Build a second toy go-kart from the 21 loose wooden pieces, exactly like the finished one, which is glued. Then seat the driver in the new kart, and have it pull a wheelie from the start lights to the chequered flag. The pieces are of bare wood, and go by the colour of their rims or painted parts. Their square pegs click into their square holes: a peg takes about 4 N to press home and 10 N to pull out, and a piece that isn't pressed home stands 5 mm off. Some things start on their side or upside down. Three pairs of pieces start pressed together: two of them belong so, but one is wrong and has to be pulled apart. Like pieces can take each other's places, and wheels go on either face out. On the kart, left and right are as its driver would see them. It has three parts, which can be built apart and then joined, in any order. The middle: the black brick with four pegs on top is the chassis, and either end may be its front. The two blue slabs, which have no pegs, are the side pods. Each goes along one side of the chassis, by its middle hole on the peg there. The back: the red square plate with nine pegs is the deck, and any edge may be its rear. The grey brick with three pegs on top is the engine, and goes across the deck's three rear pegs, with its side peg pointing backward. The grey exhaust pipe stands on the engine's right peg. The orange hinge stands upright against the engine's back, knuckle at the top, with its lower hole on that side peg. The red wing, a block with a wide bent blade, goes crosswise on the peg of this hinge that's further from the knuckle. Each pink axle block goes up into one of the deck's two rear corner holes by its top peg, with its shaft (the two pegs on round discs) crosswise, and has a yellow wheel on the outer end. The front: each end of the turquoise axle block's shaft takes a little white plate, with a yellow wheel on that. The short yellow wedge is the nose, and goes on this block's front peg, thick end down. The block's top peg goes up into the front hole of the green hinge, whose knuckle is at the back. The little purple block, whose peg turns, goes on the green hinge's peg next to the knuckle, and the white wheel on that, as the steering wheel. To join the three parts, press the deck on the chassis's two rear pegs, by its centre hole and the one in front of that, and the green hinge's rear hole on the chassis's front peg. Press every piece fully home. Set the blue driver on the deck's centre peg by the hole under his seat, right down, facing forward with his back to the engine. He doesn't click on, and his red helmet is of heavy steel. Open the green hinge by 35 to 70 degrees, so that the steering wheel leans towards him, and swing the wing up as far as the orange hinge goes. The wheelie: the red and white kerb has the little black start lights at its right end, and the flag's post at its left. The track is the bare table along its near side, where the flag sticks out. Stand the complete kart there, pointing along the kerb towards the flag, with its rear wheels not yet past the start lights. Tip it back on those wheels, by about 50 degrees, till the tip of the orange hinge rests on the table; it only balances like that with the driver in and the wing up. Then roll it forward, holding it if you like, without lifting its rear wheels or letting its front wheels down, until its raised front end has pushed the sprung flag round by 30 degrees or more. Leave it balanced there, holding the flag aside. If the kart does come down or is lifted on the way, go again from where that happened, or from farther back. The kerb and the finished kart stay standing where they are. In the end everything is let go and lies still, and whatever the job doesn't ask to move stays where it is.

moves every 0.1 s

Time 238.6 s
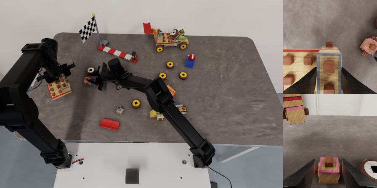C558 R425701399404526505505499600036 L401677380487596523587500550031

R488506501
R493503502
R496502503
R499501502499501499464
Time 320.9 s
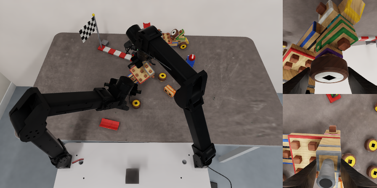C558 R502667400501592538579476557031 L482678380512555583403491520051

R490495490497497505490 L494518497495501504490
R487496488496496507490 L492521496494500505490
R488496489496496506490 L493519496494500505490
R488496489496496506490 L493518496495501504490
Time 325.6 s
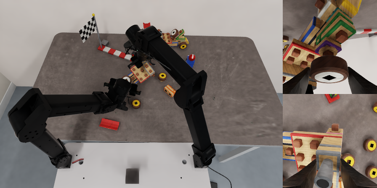C558 R502667401502592539579474556032 L482677380516547587403489524051

L502504501
L502502500
L501502500
L501502500
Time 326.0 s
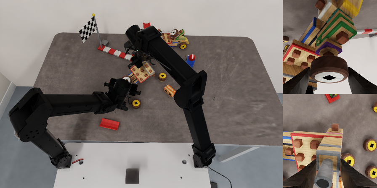C558 R502667401502592539579474556032 L482678380516547587404489524051

hold
hold
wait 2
L500501499
L499502499
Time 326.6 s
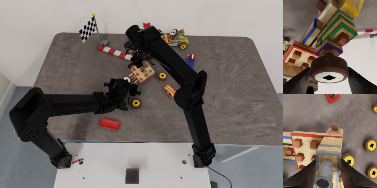C558 R502667401502592539579474556032 L483678380517548586404489525051

L500502500
L500502500
L500502501499499500490
hold
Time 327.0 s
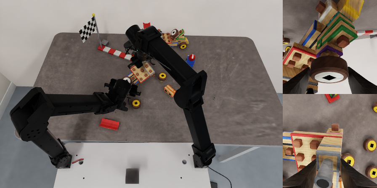C558 R502667400502592539579474556032 L483679380517548586404489525051

L500502501
L499502502
L499503502499499501490
L500503502
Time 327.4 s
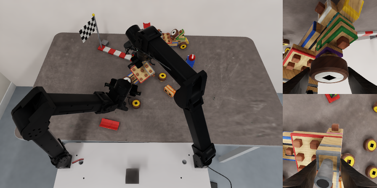C558 R502668400502592539578474556032 L483680381516549586404488525051

L500502501
hold
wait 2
R499500499499500501490 L499502500500499499490
R498500498499499502490 L499504500499498498490
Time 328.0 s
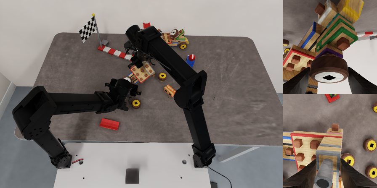C558 R503668400502592539578474556032 L483680381516549586404488524051

R494499493497498504490 L497509499498498500490
R490497489496497505490 L494515498496499502490
R488496487495496506490 L493518497495499504490
R486495485494495507490 L493520497495500504490
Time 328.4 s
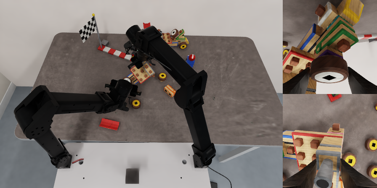C558 R502668399501593538578476557032 L482682381515550586403490523051

R486495487495495507490 L493517497496500504490
R487496489496496506490 L494516497496500504490
R492498494498497504490 L496510498497500503490
R495499497499498502490 L498506499498500502490
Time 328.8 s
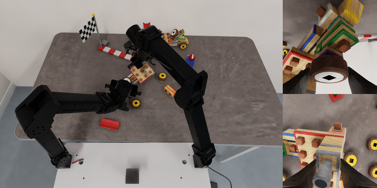C558 R502667399500593537578477558032 L482682382514549586403490522051

R497500499500499501490 L498503499499500501490
R499500501500500500490 L500501499499501500490
L500502499
R500500502501500500490 L500499499500501500490
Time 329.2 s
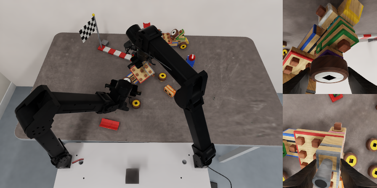C558 R502667399500593537578477558032 L482682382514549586403490522051

R502501504502501499490 L501497500500500499490
R503502505502501498490 L502495500501500498490
R504501505502501498490 L502494500
R503501504 L502495499
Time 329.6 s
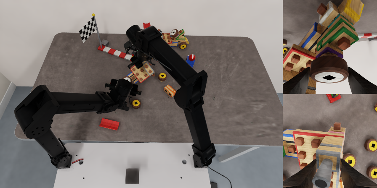C558 R502668400501592539578475557032 L483681382515548586403490522051

R502500503 L501497499
R502500502 L500498500
R502501502
R502501502 L500498500
R502500502 L501498499
R502501502
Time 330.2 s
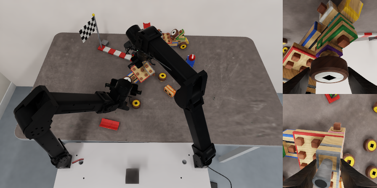C558 R503667401502592539579474556032 L483680382515548586403491522051

R501501501
R501500501
hold
hold
R500500500 L499497498
